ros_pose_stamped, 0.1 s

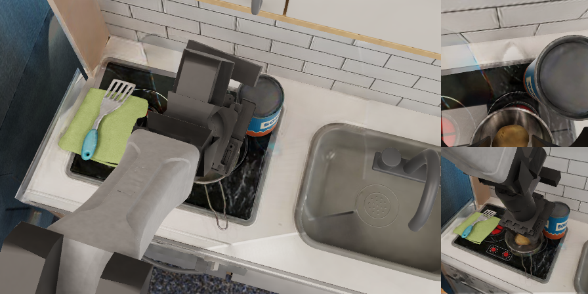R 376 -22 27, 45 -6 -89, -13 -99 -1, 53. Camera 164 -102 814, 27 7 -96, 26 -97 0
pose: {position: {x: 0.3758, y: -0.0215, z: 0.0271}, orientation: {x: 0.970, y: -0.065, z: 0.232, w: 0.013}}
gripper: {position: 0.0534}

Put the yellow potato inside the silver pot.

pose: {position: {x: 0.3636, y: -0.0207, z: 0.0505}, orientation: {x: 0.974, y: -0.066, z: 0.215, w: 0.014}}
gripper: {position: 0.0544}
